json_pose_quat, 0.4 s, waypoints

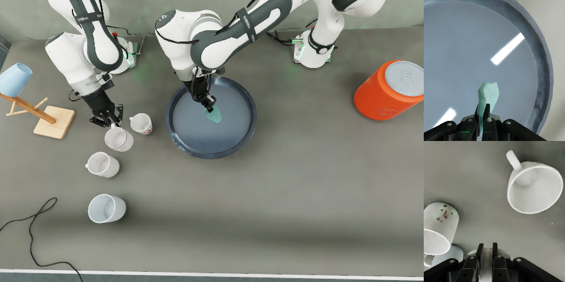R 464 -379 172, 46 21 -86, -41 91 0, 15. L 404 -6 211, 24 28 -93, 66 66 37, 7. Camera 799 40 936, -34 -5 -94, 0 100 -5
{"right": {"position": [0.464, -0.379, 0.172], "rotation": [0.258, -0.200, 0.944, 0.057], "gripper": 0.015}, "left": {"position": [0.404, -0.006, 0.211], "rotation": [0.058, 0.373, 0.909, 0.177], "gripper": 0.007}}

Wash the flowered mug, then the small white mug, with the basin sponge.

{"right": {"position": [0.423, -0.446, 0.138], "rotation": [0.265, -0.079, 0.961, 0.021], "gripper": 0.000}, "left": {"position": [0.425, -0.013, 0.136], "rotation": [0.103, 0.385, 0.883, 0.250], "gripper": 0.000}}
